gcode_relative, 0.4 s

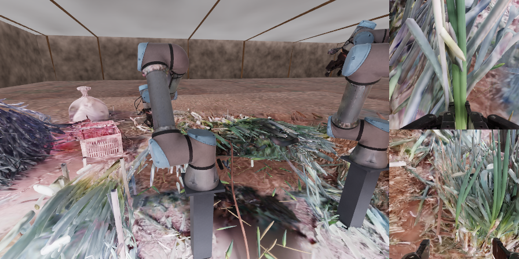R 375 -501 563, 49 0 -87, -4 100 -2, 88. L 645 640 184, 5 -17 -98, -28 94 -17, 16. Camera -711 627 628, 93 -19 -32, -20 -98 0

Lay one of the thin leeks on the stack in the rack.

T2 G91 G1 X-47.9 Y38.2 Z74.5 A0.0 B0.8 C-1.7 S0.0
